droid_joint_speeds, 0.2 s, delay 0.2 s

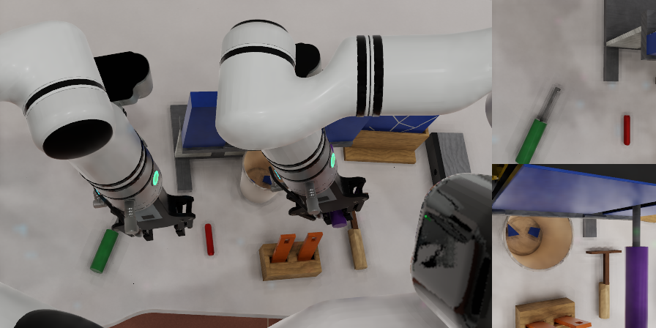R joints 106 119 32 50 90 -101 -100, 231 -57 157, -4 -49 -87, 3 -87 48, 17. L joints -45 -65 150 116 -72 -53 -75, 225 147 133, 1 -26 -97, 5 -96 26, 30. Camera -2 201 860, 38 -20 -90, -8 -98 18

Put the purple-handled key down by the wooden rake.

[-0.11, -0.07, 0.00, 0.49, 0.02, 0.02, 0.39, 1.00, 0.00, 0.00, 0.00, 0.00, 0.00, 0.00, 0.00, 0.49]
